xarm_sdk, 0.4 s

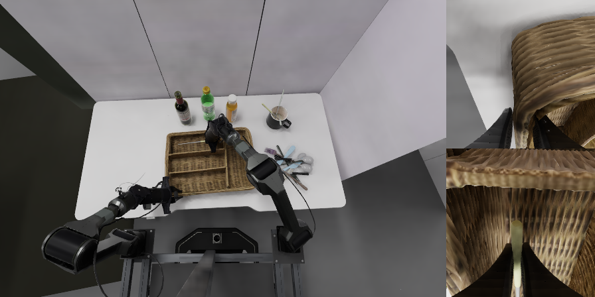R 429 14 40, 12 24 -96, -99 -9 -14, 6. L 175 140 68, 15 -52 -84, 99 7 13, 17. Camera 29 -39 1012, 35 -1 -94, -2 -100 1
right.set_servo_cartesian([429.5, 13.9, 40.4, -171.5, 13.3, -82.9])
right.set_gripper_position(50)
left.set_servo_cartesian([175.2, 139.5, 67.6, 171.0, 31.9, 89.1])
left.set_gripper_position(145)

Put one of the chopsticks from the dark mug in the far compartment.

right.set_servo_cartesian([425.6, 15.8, 27.5, -172.0, 13.2, -82.7])
right.set_gripper_position(0)
left.set_servo_cartesian([175.3, 139.5, 67.6, 170.9, 31.9, 89.2])
left.set_gripper_position(64)
